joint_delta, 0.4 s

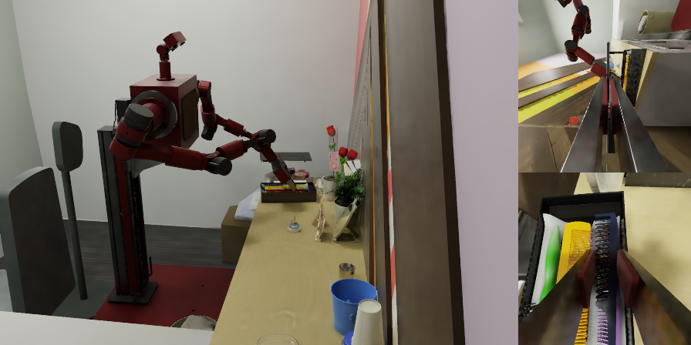R joints 151 -132 -116 -29 -15 68 44, 508 201 71, 56 14 -82, 15 -99 -7, 22. L joints -82 -43 97 -67 41 -95 28, 362 503 138, 14 -99 -1, -1 1 -100, 2. Camera 564 -1837 882, -10 93 -34, 99 10 0

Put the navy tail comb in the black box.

R499500500499500500500515 L500500500500500500500498
